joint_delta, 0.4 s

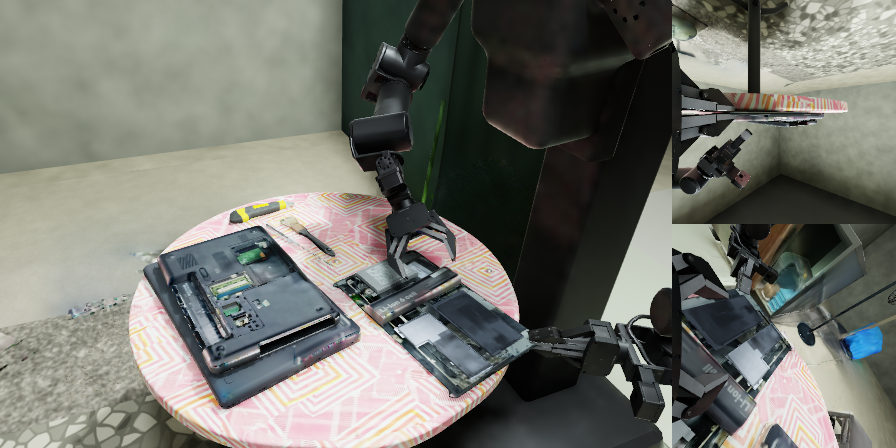R joints -11 -33 59 -111 -36 37 18, 207 88 81, -2 83 -55, 87 -26 -42, 87. L joints 16 44 -78 -65 138 -22 -86, 73 243 4, 86 -52 -1, 0 -1 100, 4. Camera 618 703 636, -29 -79 -54, -94 35 0

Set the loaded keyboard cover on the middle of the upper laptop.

R754435356501340292499501 L511499522501483507507496
